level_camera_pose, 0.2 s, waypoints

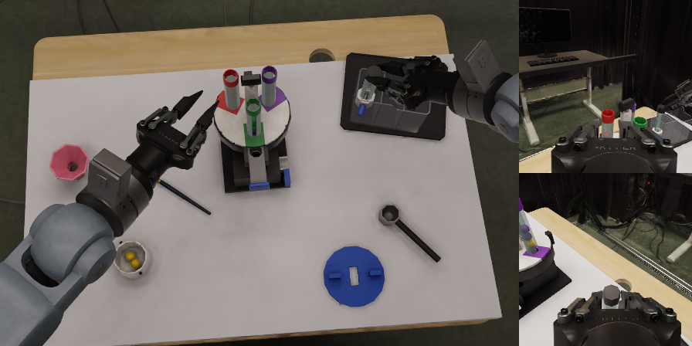R 192 1017 517, -58 65 49, 65 1 76, 26. L -77 904 416, 50 34 80, 84 1 -54, 28. Camera 1147, 0 95 32, 100 0 0
R548754379442565549565501576026 L481726354550534580584501446028

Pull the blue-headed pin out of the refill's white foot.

R548756379442565549565500576000 L481726354551533579584500446028
